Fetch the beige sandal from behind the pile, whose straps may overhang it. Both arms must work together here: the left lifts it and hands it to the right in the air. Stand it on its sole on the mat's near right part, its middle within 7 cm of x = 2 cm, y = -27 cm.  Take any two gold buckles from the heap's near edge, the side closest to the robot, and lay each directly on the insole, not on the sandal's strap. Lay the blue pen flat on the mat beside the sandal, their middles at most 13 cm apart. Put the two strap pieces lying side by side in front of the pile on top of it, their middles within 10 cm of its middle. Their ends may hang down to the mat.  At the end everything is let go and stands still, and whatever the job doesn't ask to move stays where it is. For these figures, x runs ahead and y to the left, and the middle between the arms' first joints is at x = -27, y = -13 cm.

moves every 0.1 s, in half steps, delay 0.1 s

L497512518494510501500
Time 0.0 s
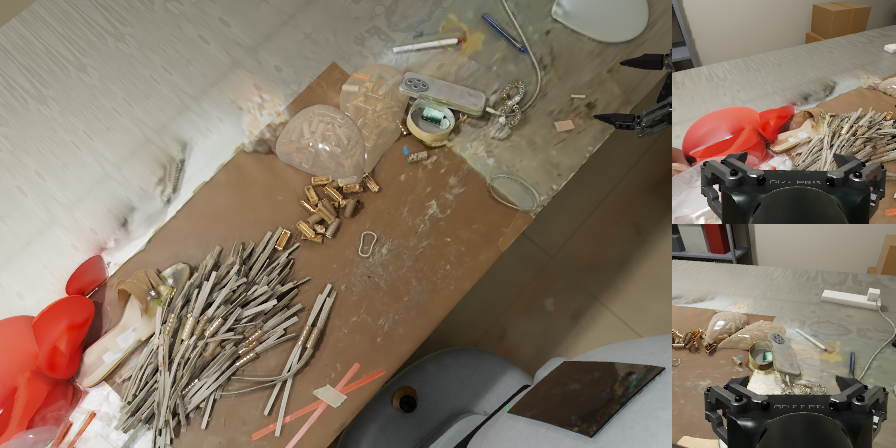C573 R600704364429556543552502585102e660674243 L417701226479557580597501525101e514673136

L491524536488520503500
L489530546485526504493
L489532546486526502493e407464482
L489534546486526502491e402458486
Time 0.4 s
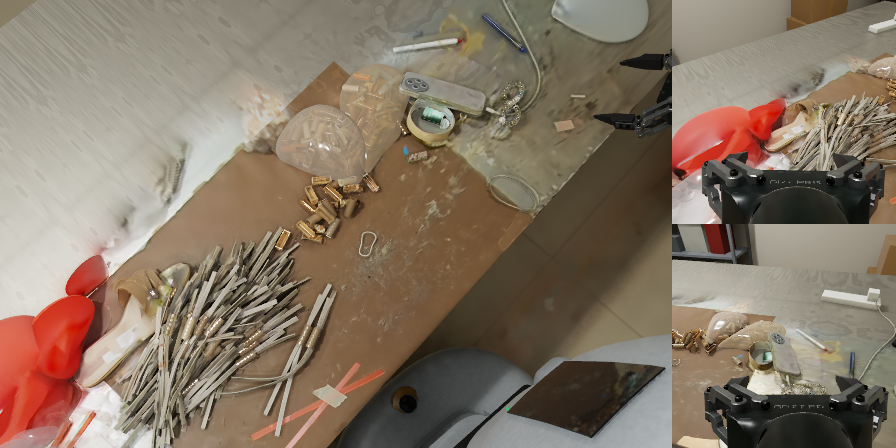C573 R600704364429556543552502585102e660674243 L415706233488563577599505511098e502670134

L490536542483526503495
L488536543483526503493
L486532544485526504495
L488534543485526504493
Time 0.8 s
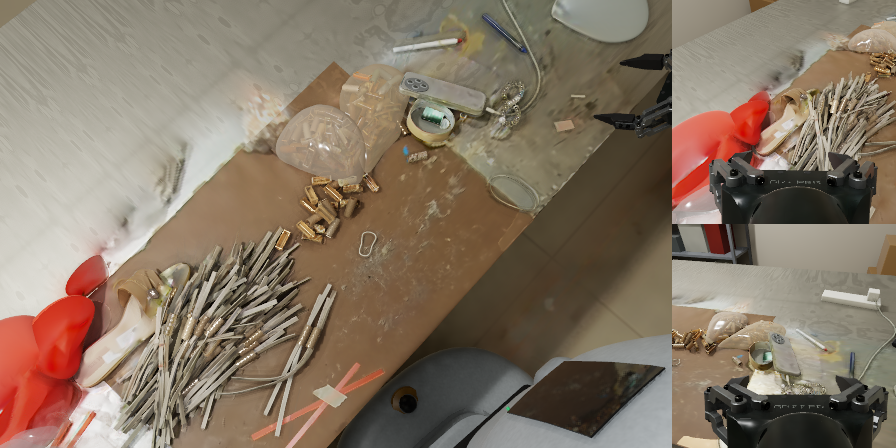C573 R600704364429556543552502585102e660674243 L413712243501571571599508491090e482663134

L488536543485526504500e402454526
L487534542483526503494e399448533
L485534541483526503500
L486534544485526504494
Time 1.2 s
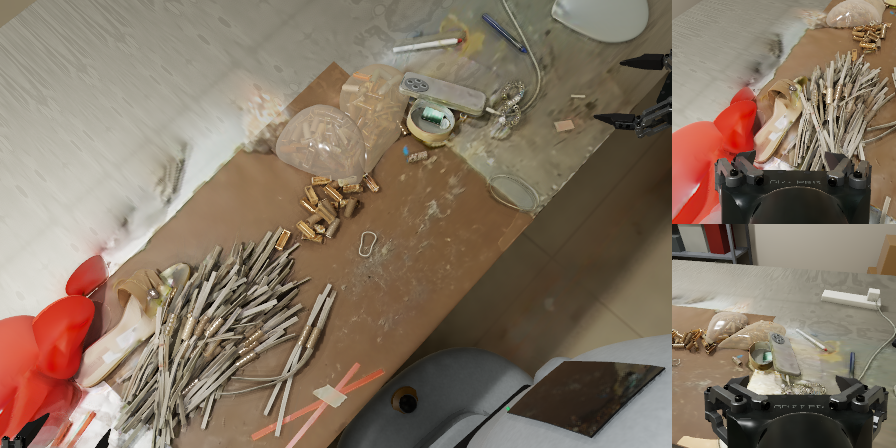C573 R600704364429556543552502585102e660674243 L411719252511578561595508471083e463654141

L485536541483526503495
L485534541483524503493
L481532540485524504495
L486534544485526504494
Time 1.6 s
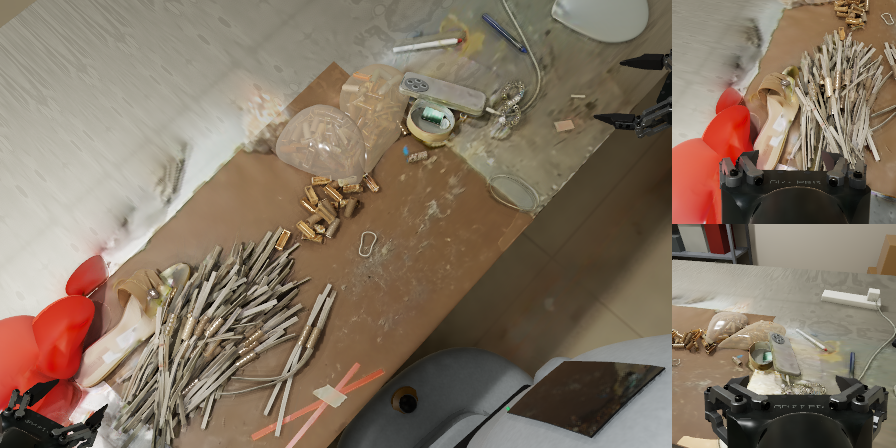C573 R600704364429556543552502585102e660674243 L409726261520585549588507453076e447650154

L486534547483526503500e458520596
L490534545483528503493e461514598
L487536538483528503495
L494538533489518502495
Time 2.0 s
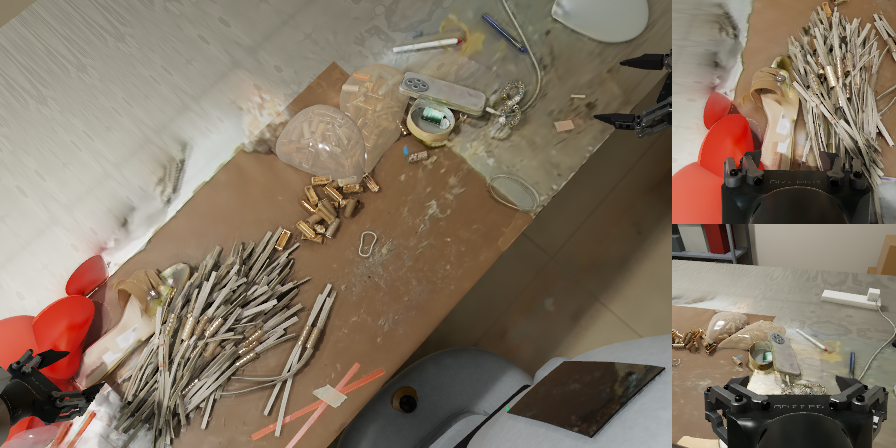C573 R600704364429556543552502585102e660674243 L406732270526591534576502435069e440653172

L497534528494508501500
L497520510e486486519
L502516511e485480511
L495518506
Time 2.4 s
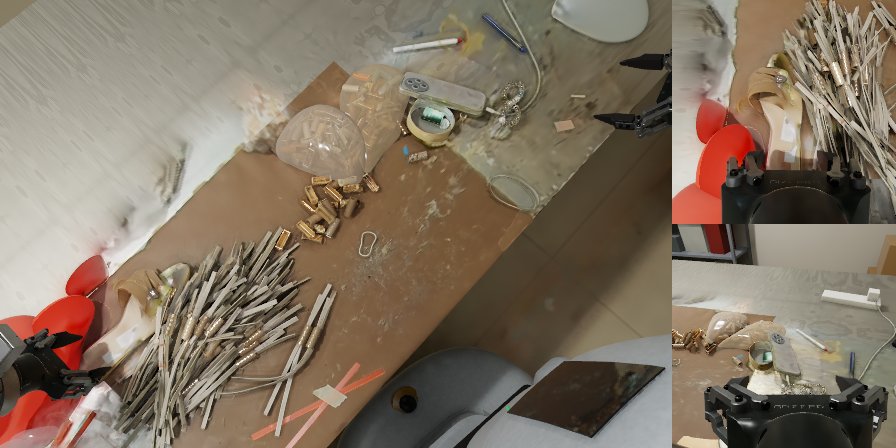C573 R600704364429556543552502585102e660674243 L407738275528592529571500430065e438655182

L499516504
L501514508
L500512507e493488507
L503512507e491484506
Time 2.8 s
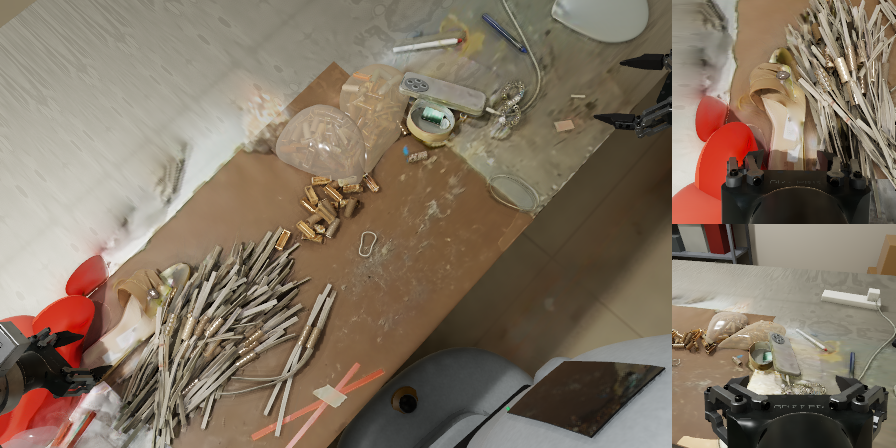C573 R600704364429556543552502585102e660674243 L407741276527592528572500430065e437655183

L498506499
L496506499
L498508503
L502510504
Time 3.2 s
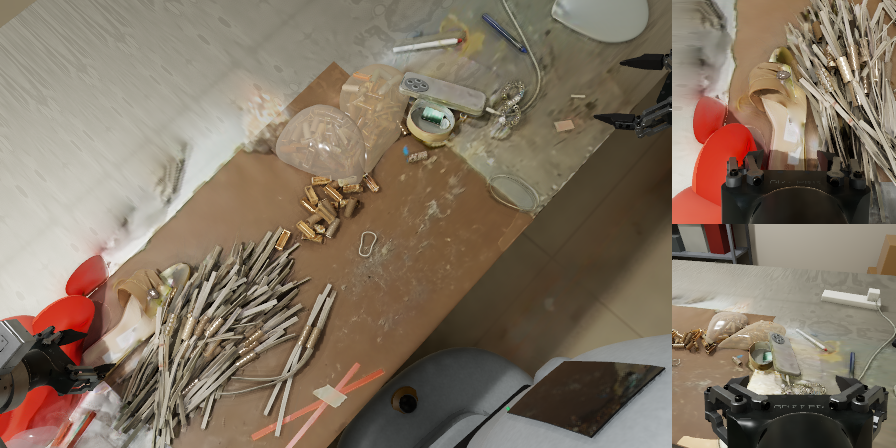C573 R600704364429556543552502585102e660674243 L407743277527592528572500430065e436653184

L504510505e494488505
L502506501e493486503
L497502498
L496498499
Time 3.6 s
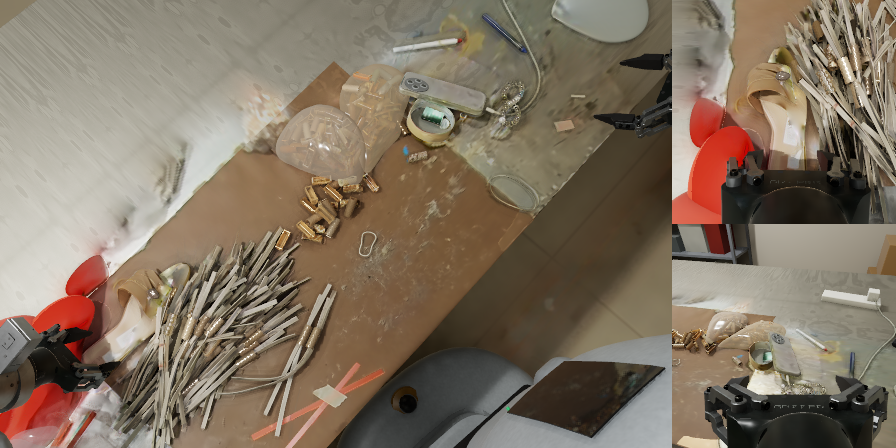C573 R600704364429556543552502585102e660674243 L408744277528592528572500430065e435652185

hold
hold
R480502490500502497500 L500514507
R461504482496502495500 L502530514500502500500
R446502473496500495500 L509536514
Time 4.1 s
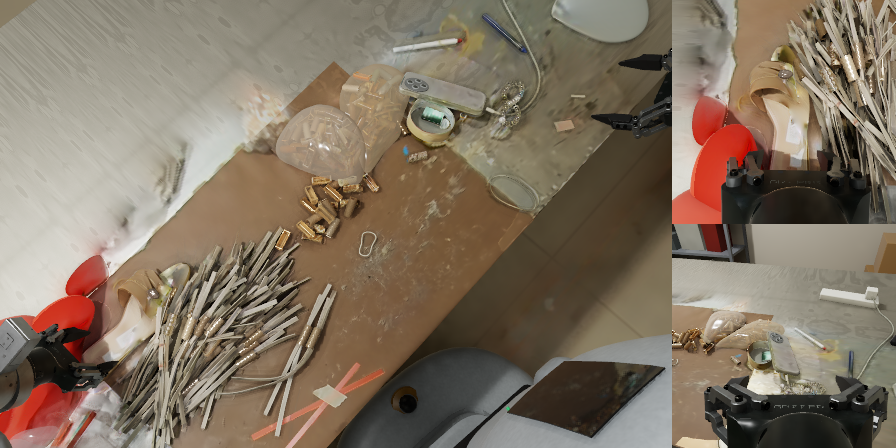C573 R598704363431557543554501584102e660674242 L407746278527592528572500430065e435652185

R448500477496500495500 L506532512
R447502474495502494495e506492495 L503528507
R446502476495502494495e510490497 L505528506
R444502472496498495495 L505518504500502500460
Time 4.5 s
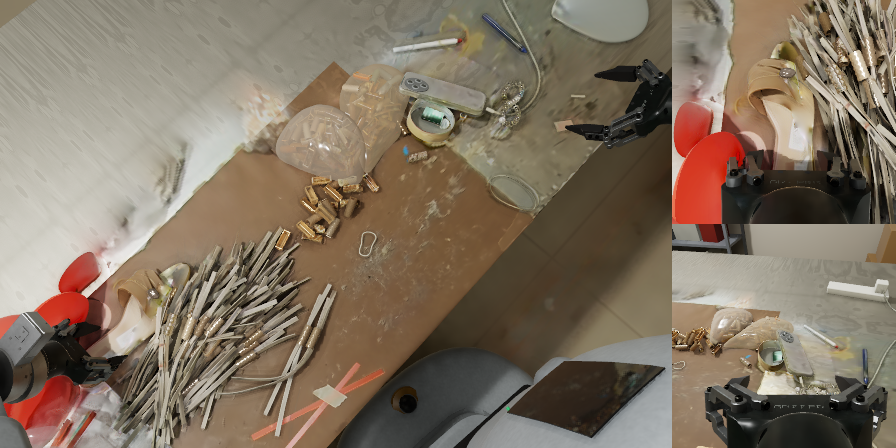C573 R588705359434562543556502583100e660673241 L409752281528592528571500430065e436655189

R446500473496500495500 L503508500500502500460e495490504
R449500475496502495500 L501502498500500500460e492486501
R449506468496498492500 L500504497497500500460
R450512466494498491500e589388574 L497498510497486500460
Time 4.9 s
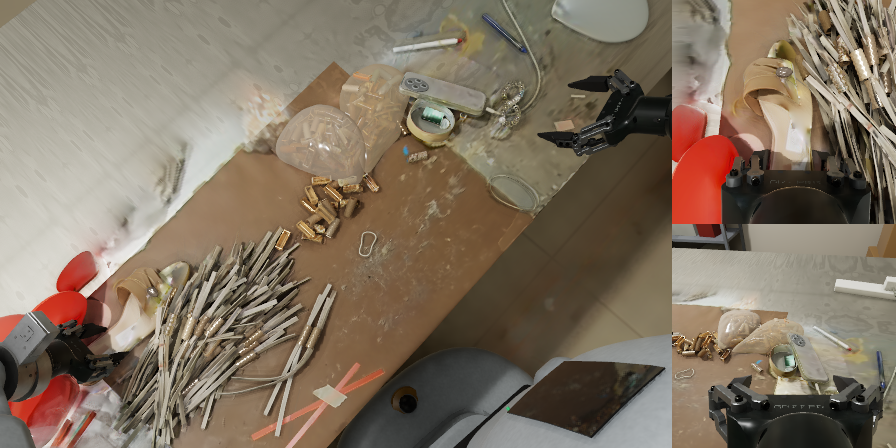C573 R578705355437565543558502582097e668665245 L409753281528592528570500429054e436654190

R447510467494498491500e571402586 L494492523500474500460
R449510465495496489495 L495478531502468501490
R447506467494498491495 L497466532500466500490
R448504470495500494495e522448595 L497448528503476500490
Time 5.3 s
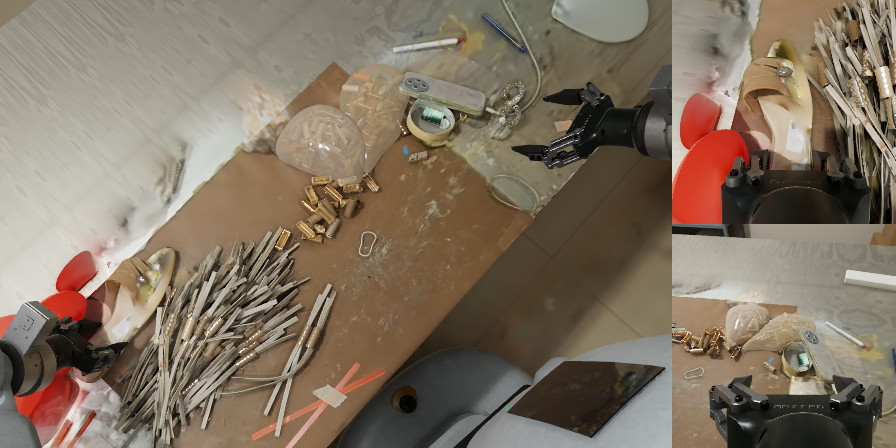C573 R568706351441570541559502581095e680649261 L408751285522592531583499444054e436654188

R449506468496498492500 L500444517503488500490
R449506468495498494500 L497438508502492501490
R446500473496498495500e490482599 L504434508
R446500476496500495500e484482607 L514434508503496500490
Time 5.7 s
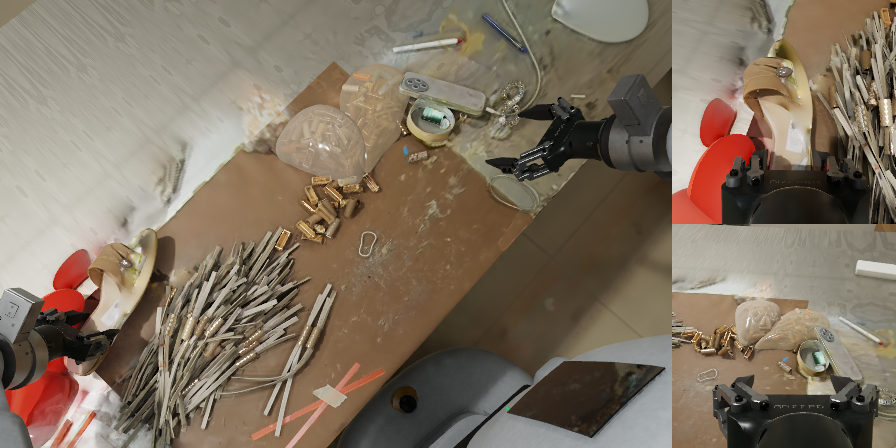C573 R559707345445574539560502580092e682643279 L407741287518592534588500453054e435652185

R446500473497498493500 L522438511503494500490
R447500474497498493500 L541454512500494500490
R446500476496500495500e456514592 L554468514500496500490
R445498477496500495494e450532580 L564482517503498500490
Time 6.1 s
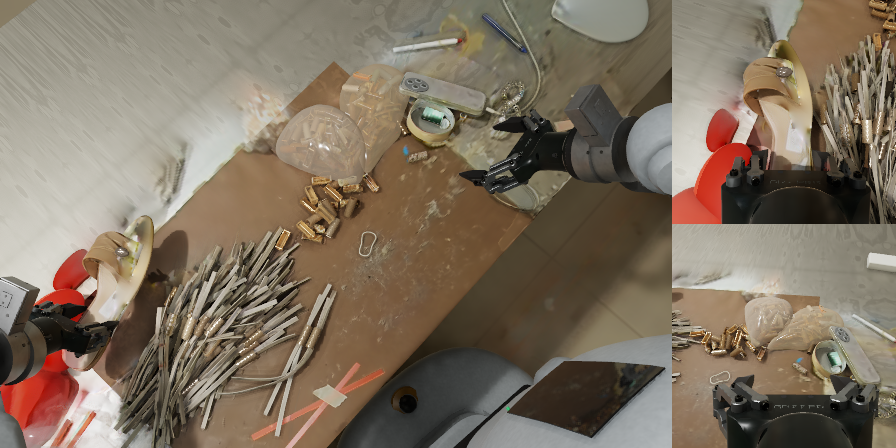C573 R549708341450578538562502579092e676644297 L412731288516592535591500458054e434648181

R448498477497500493494 L563490516503496500490
R442496475497500498494 L565496512
R442498475497500498500e433542562 L567496514500498500490
R445500480496500495500e428540562 L555498505e459382515
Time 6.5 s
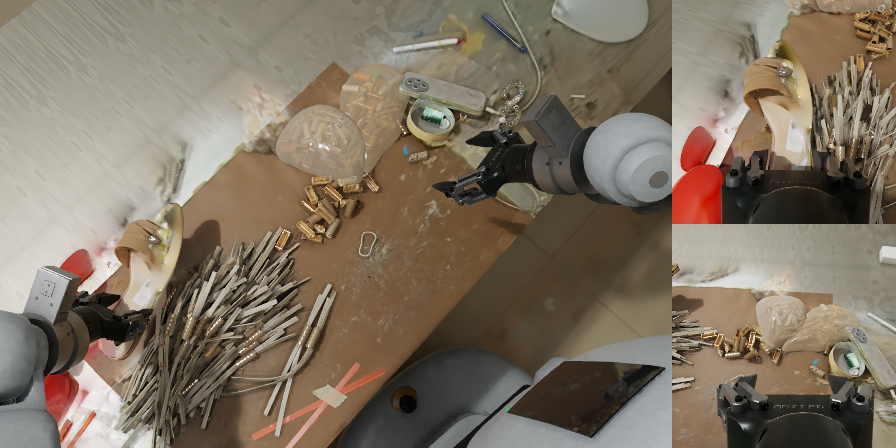C573 R539709336454581536563502578085e665653310 L425729292516591537592499461054e433644179

R447500481496500495500 L560502502e472406519
R448498483498500496500 L564504500497506500490
R452500480498502496500e430536536 L563500506500512500490
R460500484497502498500e437520536 L565498510500514500490
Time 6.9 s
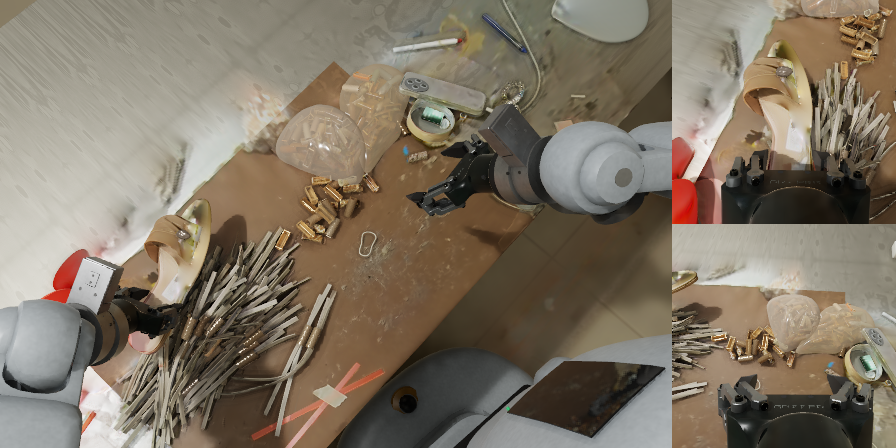C573 R530709332458584535564501577085e651662319 L436729293516592536591500460054e428629183

R463500486497500498500 L567498514500516500490
R468502489498500496500 L565498512501516498490
R469502488498500496500e449502533 L563500511500516497490
R474502488497500498495e457486538 L563500508498516499490
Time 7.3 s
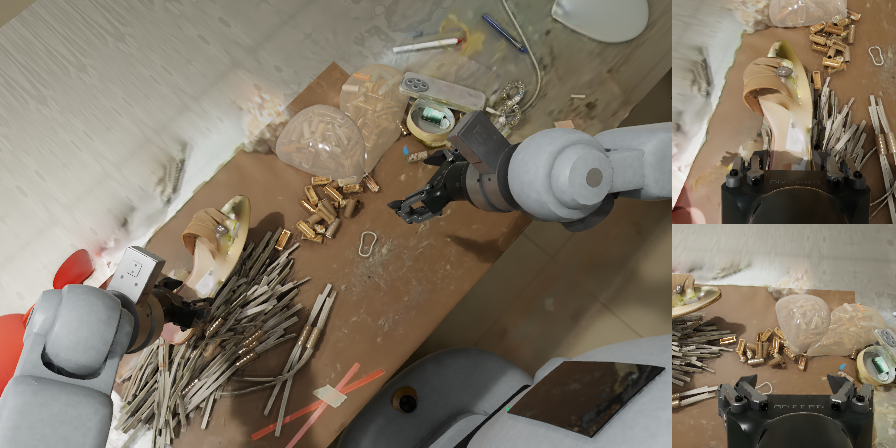C573 R524710329460586533565501576085e640666324 L448730296519592534587500450054e427628187

R478500496500500497495 L566498511500516500490e494486533
R479500495 L563498511500514500490
R480502490498502499500e467486528 L565498510500514500490
R484502491e470472535 L565498510500514500490
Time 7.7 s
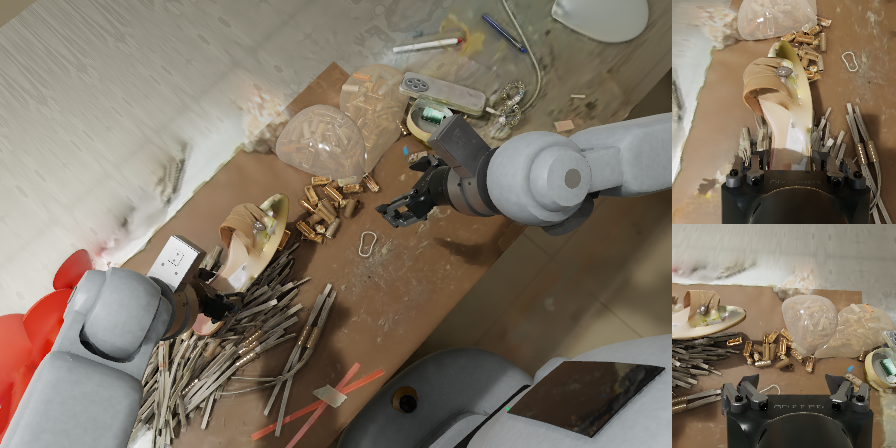C573 R519710327461586532565501576080e633665329 L460730298522592532581500441054e426627193

R487500498500500497500 L563498508498516499490
R488502499 L563500508498516499490
R487500498e475478524 L560500509501514498490
R489500495e478466531 L561500507501514498490
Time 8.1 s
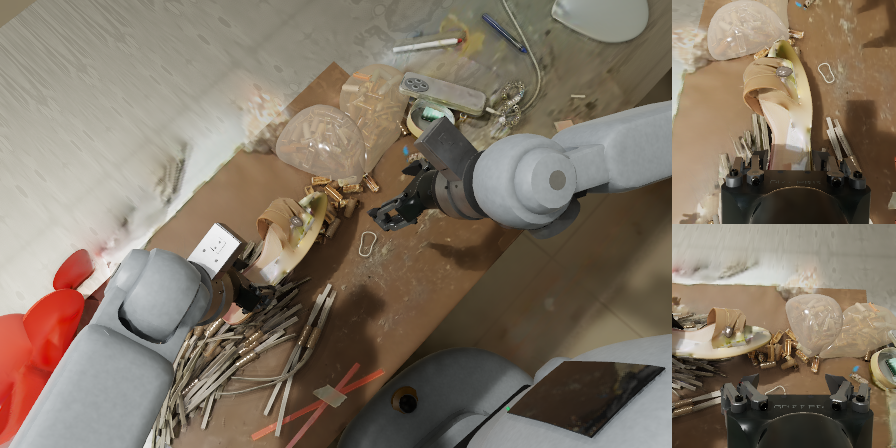C573 R516710326462587531566501575080e628662333 L472730301526592529574500433054e426626201

R493500500500500497500 L563500508498514499490e500486544
R493502500 L564500507498516499490e501482553
R491500499e479474522 L560498509500516500490
R494500498e486462527 L535500503500508500490
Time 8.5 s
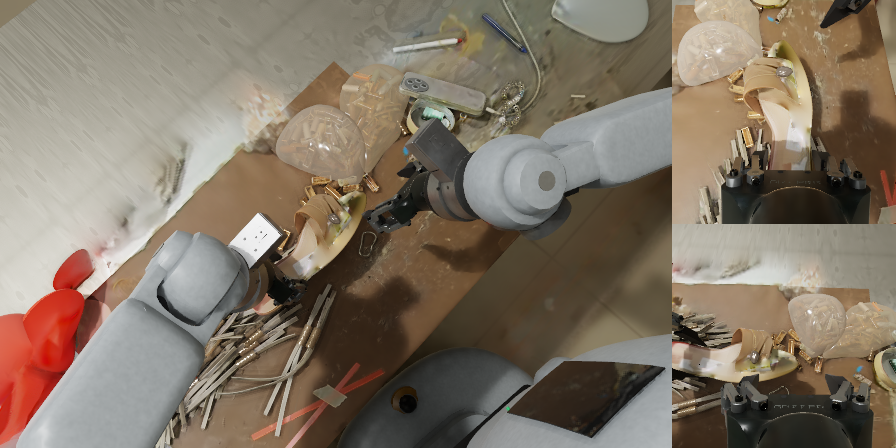C573 R515710325463588531566501575080e625658337 L484730303529592526567500426054e426624209

R498500503 L532494503500506500490
L532492503500504500490e501468536
R498502499e486468519 L538490505500506500490e504462542
Re484458525 L517494500
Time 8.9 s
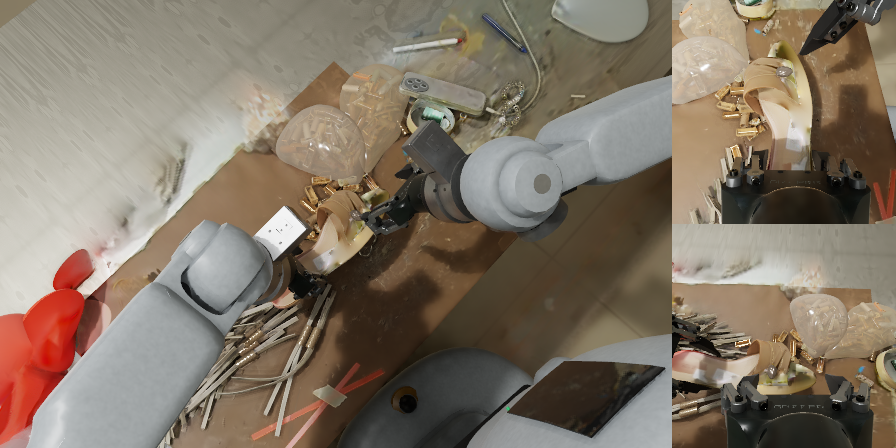C573 R514710324463588531566501575080e623653340 L491728305530592526564500423054e427622215

R501498506 L513492499
R499500504 L514490501e503470520
Re487472515 L516486502e504460525
Re485460521 L510490500
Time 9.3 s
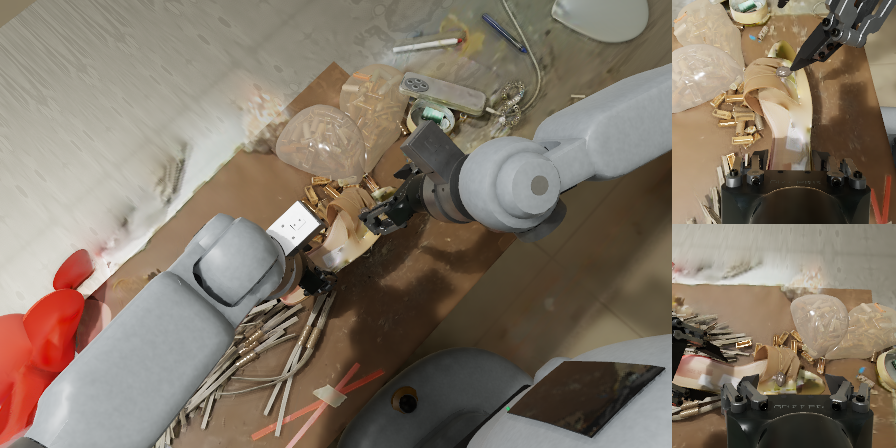C573 R514710324463588531566501575080e622649343 L494727305530592525563500422054e427618219

L508494499
L511494498e505468521
R500502500e485468514 L509492501e507458525
R498502499500500497500e483460517 L506492499
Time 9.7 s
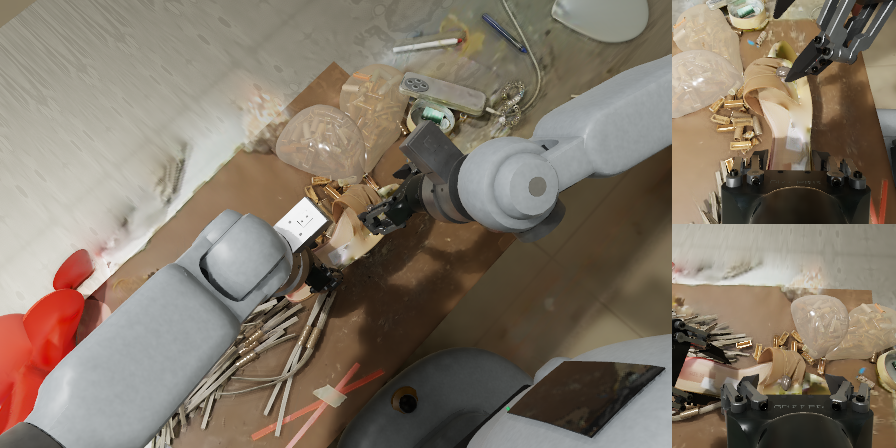C573 R513710324463588531566501575080e621645345 L496725306531592525563500422054e428613222

L502496497
L502498497e505476511
Le505478511
hold
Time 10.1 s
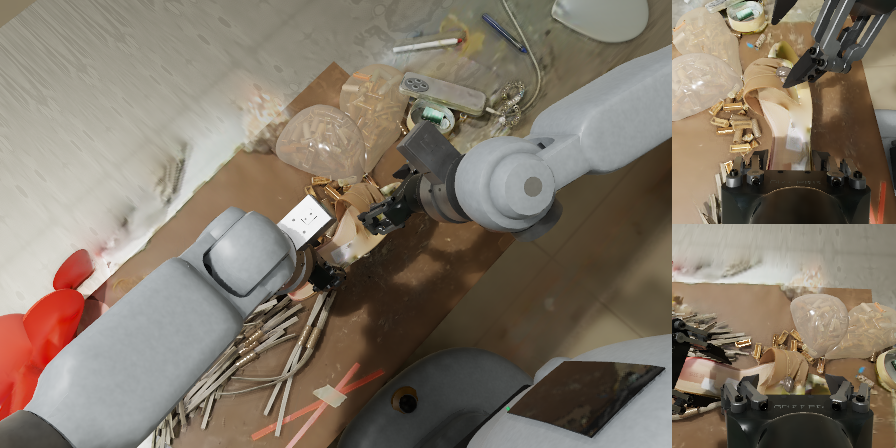C573 R513710325464588531566500575080e619641347 L497724306530592525563500422054e428609224

hold
hold
hold
hold
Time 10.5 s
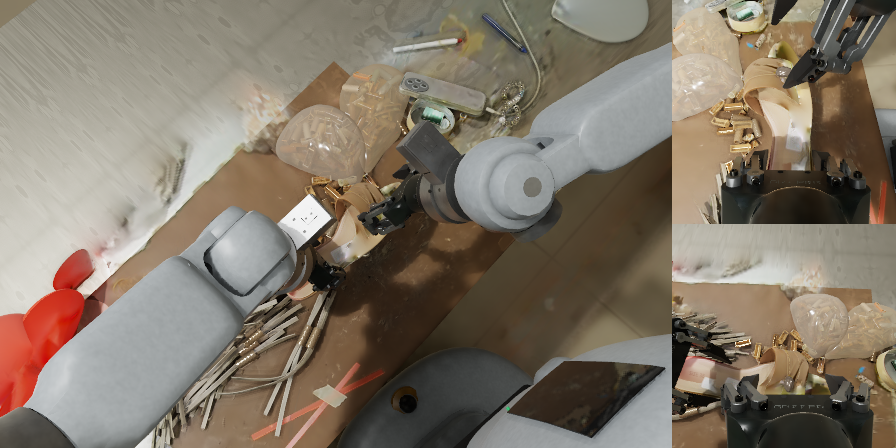C573 R513710325464588531566500575080e619640347 L497724306530592525563500422054e429608225

hold
R495516506
R488532513
R488540516 Le509468519
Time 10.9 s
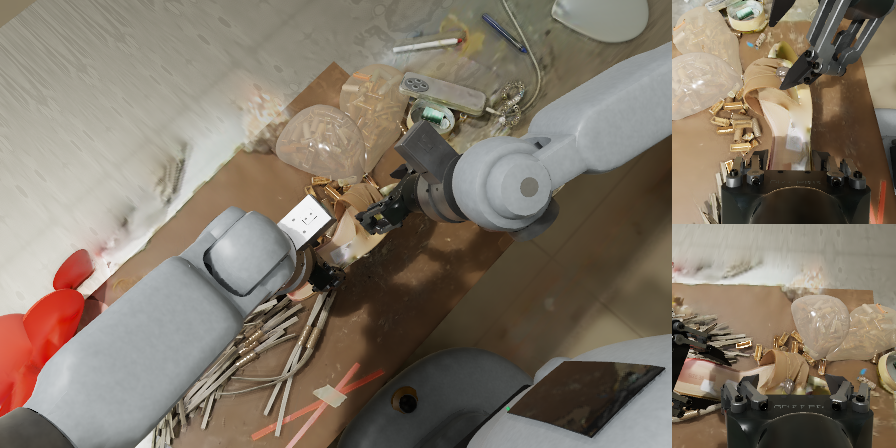C573 R512712326464588531566500575080e618641347 L497724306530592525563500422054e429607225

R488540513 Le512458524
R494526508500498500460e495494504
R500512503500498500460e498488503
R502500504501500498460
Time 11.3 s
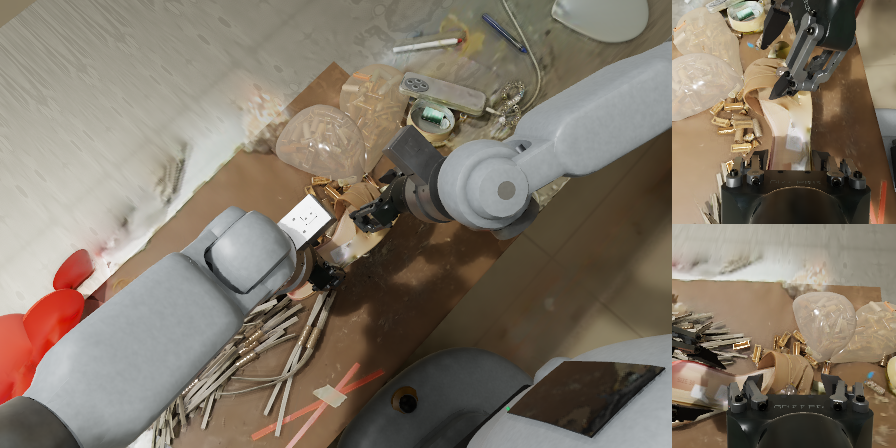C573 R510718327464588530565501576061e617642347 L497724306530592525563501422054e430603227

R502498504500500500460
R503500507503502500460
R505500511503502500472 L496504495
R506502509501502498479 L494506491
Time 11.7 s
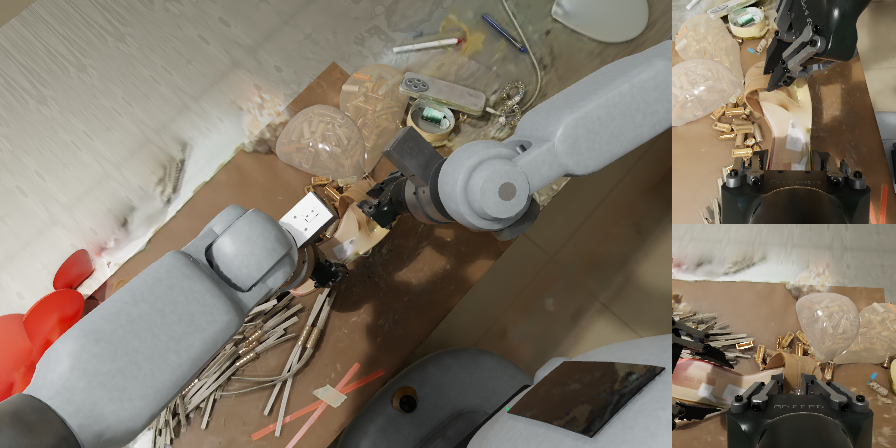C573 R509718326463588529564502576022e617641347 L498723307531591526563501422054e430603228

R507502510501502498479 L494506491
R507502510501502498479 L493508493
R506502512 L493508493497500500517
R505502511 L493506493497500500517
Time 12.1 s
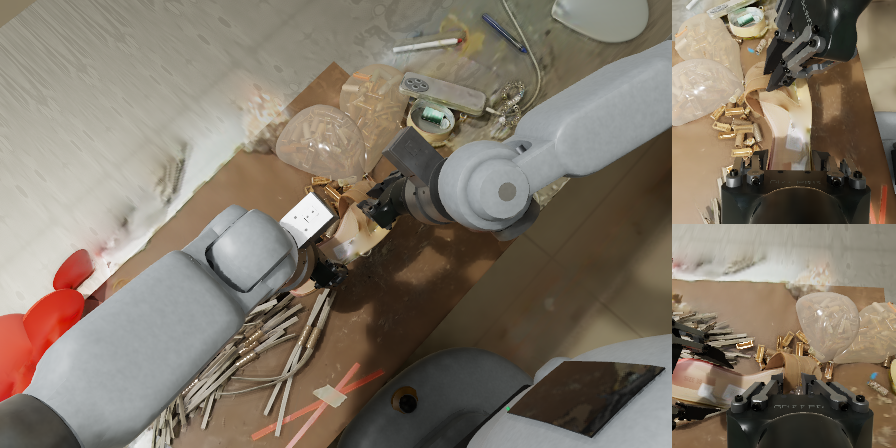C573 R509718326463588529564502576022e617641347 L498723307531591526562501422054e430603228

R506502509 L493506493497500500514
L497502498499498502505
hold
R498498496
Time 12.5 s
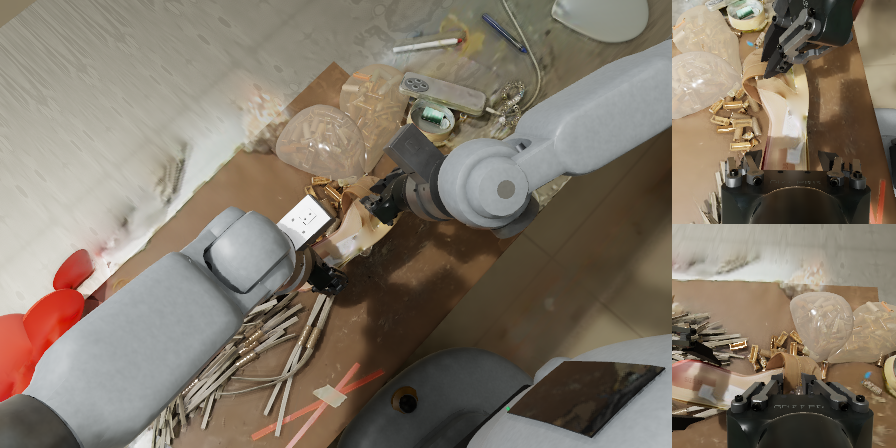C573 R511718328464588531566500576022e617641347 L497724306530592525563500422069e430602228

L503498502
R508518499
R518540498
R537550497 Le510470517
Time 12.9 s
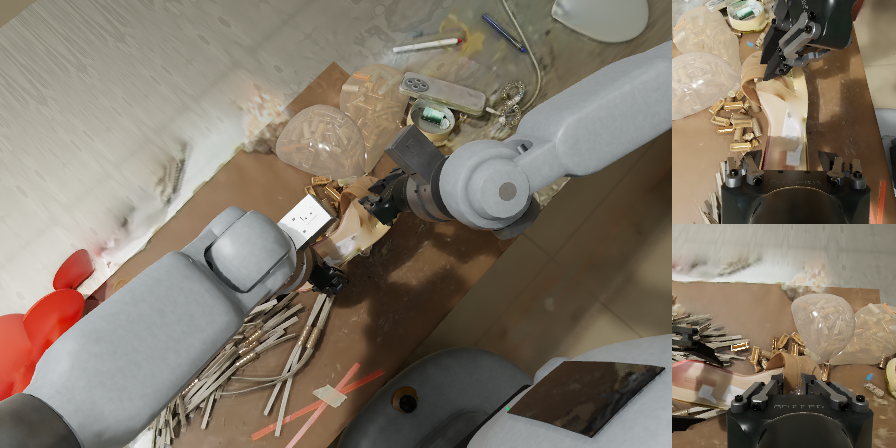C573 R511720328463588531565501576022e618641347 L497724306530592525563500422069e430602228

R544546497 Le515462523
R550538496501502498490 L496500499
R553534491
R553530489 Le514470518
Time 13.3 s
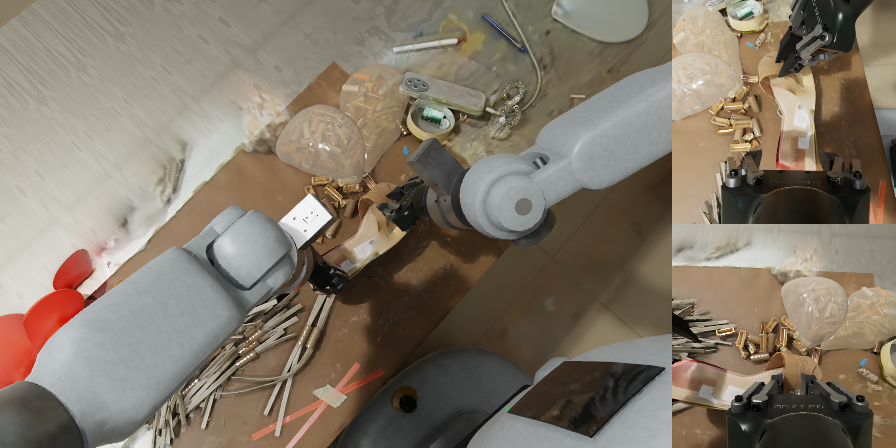C573 R519728328464587532566500575022e625643344 L497724306530592525563500422069e432598231

R553530491500500497490 Le517462525
R554530494
R555530493500500497480
R556532494
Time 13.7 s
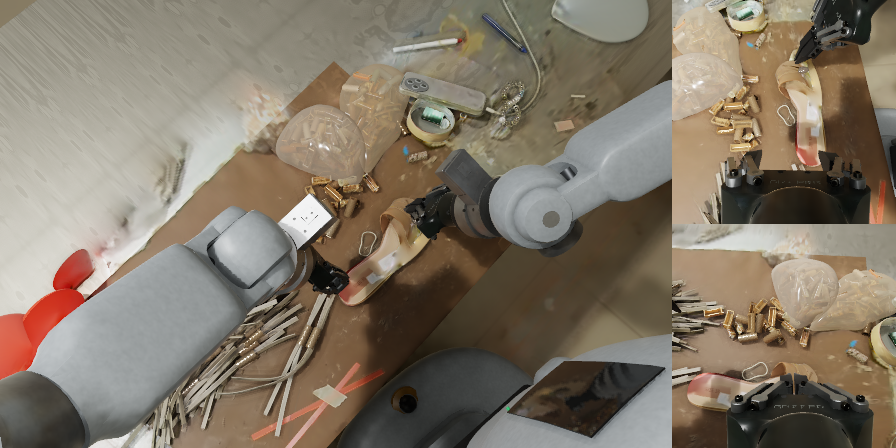C573 R528733327464587532565499576002e633642342 L497724306530592525563500422069e433595233

R556532491 Le518468520
R500500500500500500500 L500500500
R500500500 L500500500
R495498504
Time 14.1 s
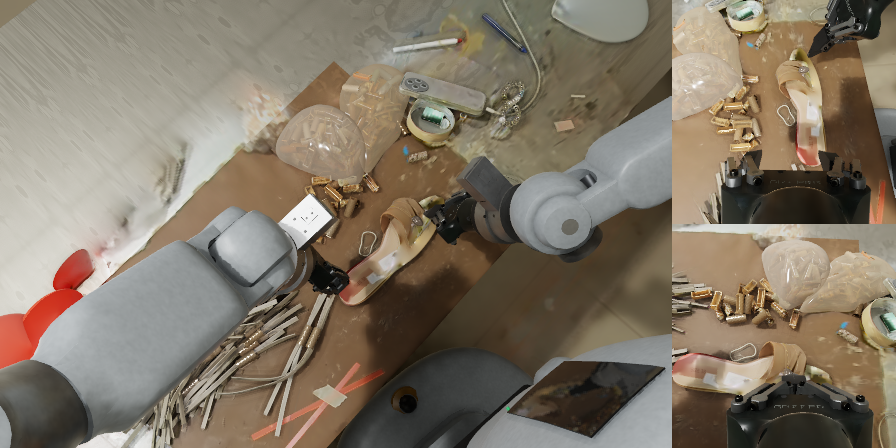C573 R534736327464588532565499576000e639640340 L497724306530592525563500422069e435592235

R516510499
R505504496
R504504498 Le496508495
R504504498 Le495508494
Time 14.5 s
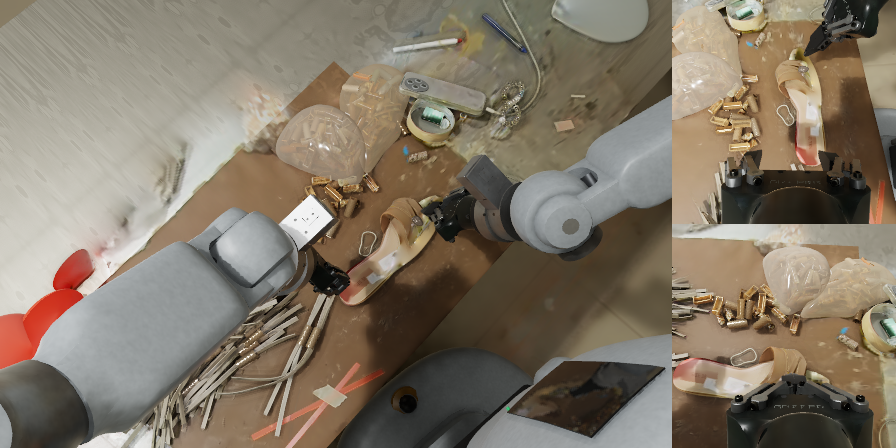C573 R534736327464587533565499576000e639640339 L497724306530592525563500422069e435592235

R504504498
hold
hold
hold
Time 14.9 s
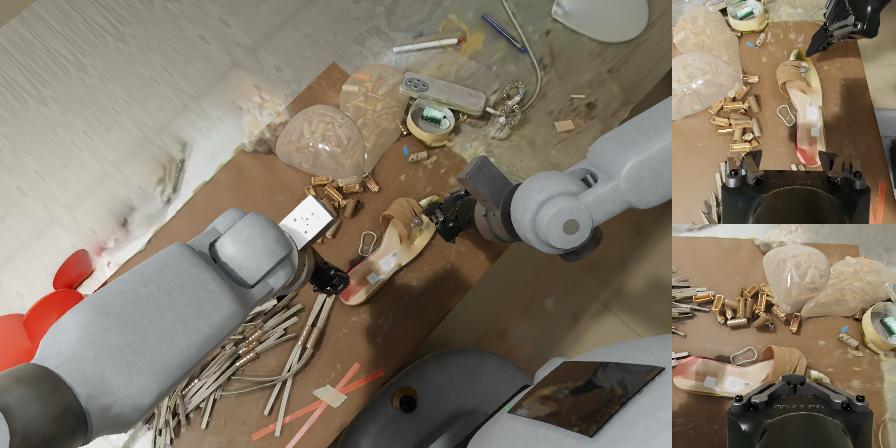C573 R534736327464587533565499576000e639640339 L497724306530592525563500422069e435593234

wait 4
R506486499500500500518 L512516497500498497500
R511474498498500499518 L526532494
R512462497497500500537 L536540491500496500500
R511454498499500502527 L536538494
R514452498500500500539 L537538493498498499500e515520538
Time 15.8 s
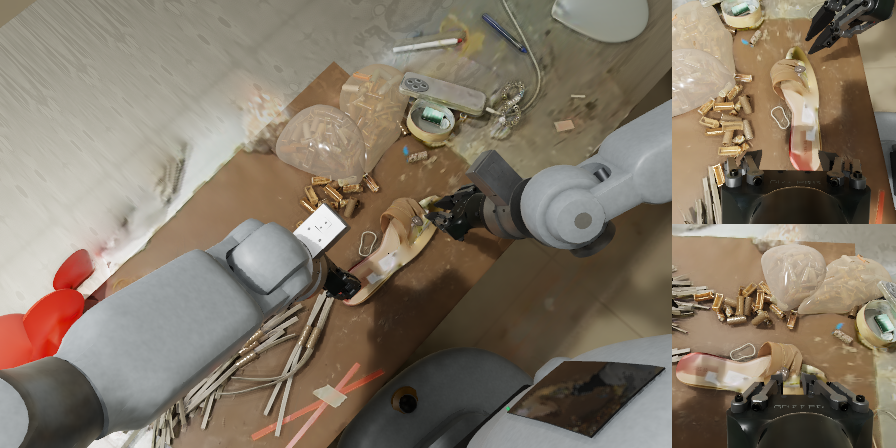C573 R538732326465588531566499576029e643637339 L502730305530592526565500424069e435598237

R512454497500502500527 L534540495500496497500e516518539
R504470501500500503517 L516524499
R503474500500500503520e520494490 L510524497
R507474500500500500517 L513524507
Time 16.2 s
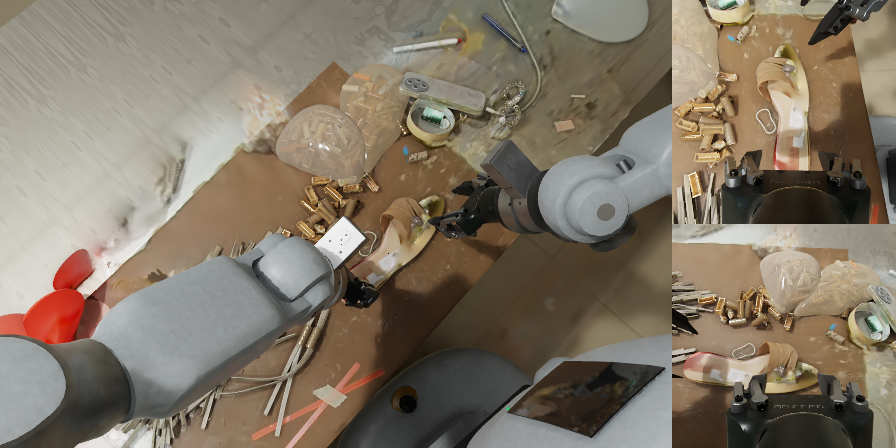C573 R540725326465588531566500575063e647634337 L508737303531592526566499425069e437602243

R505478496497500500512 L512520504
R501490498 L508516506
R496494502 L507516507e512504521
R497496500 L506512505e513498519
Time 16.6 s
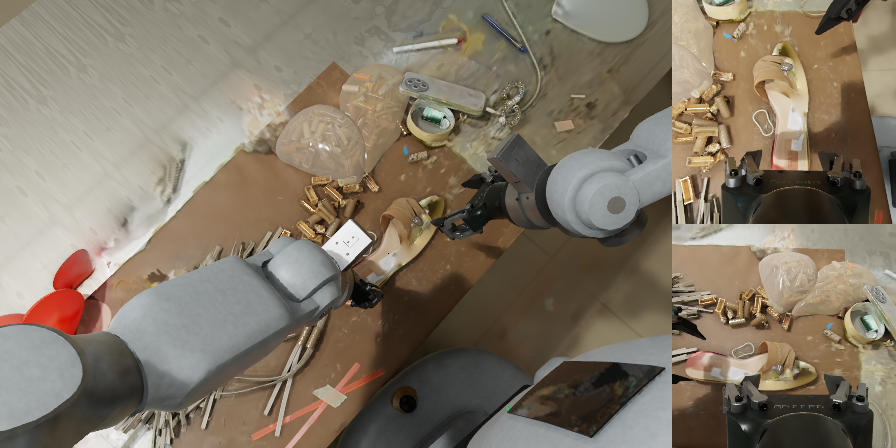C573 R542723326465589530566500575077e649633336 L510741303531592526566499425069e438604245

R497496500 L499512504
R496496502 L499512509
R497496500 L504512505
L501510506
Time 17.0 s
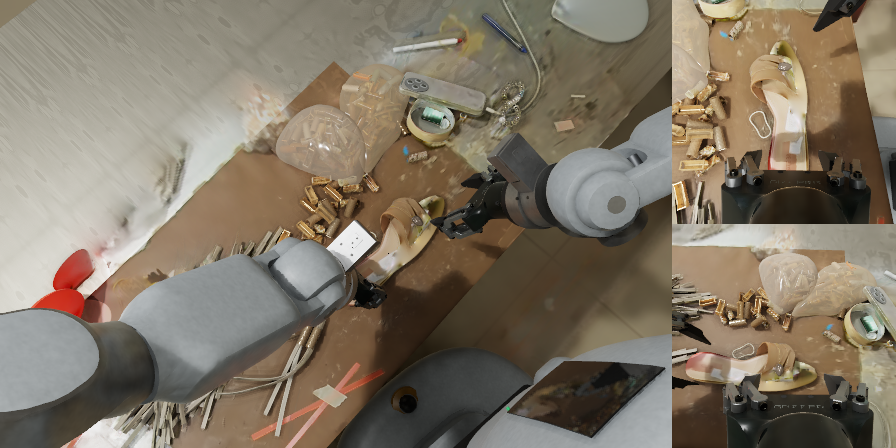C573 R541722326465589530566500575077e649633336 L511743304531592525566499425069e440605248

L501510506
L503512507
L503510507
L499504504
